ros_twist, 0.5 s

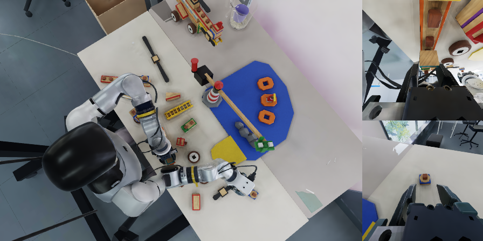R 306 -385 41, 21 -84 -51, -97 -24 -1, 42. L 138 -106 64, -13 -52 -85, 95 -30 3, 31. Camera 177 -135 900, 11 15 -98, 78 -63 0

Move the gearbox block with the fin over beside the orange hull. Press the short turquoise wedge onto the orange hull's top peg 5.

right_twist: {linear: {x: 0.000, y: 0.000, z: 0.000}, angular: {x: 0.00, y: 0.00, z: 0.00}}
right_gripper: {position: 0.044}
left_twist: {linear: {x: -0.003, y: 0.001, z: -0.007}, angular: {x: 0.00, y: 0.00, z: 0.00}}
left_gripper: {position: 0.000}
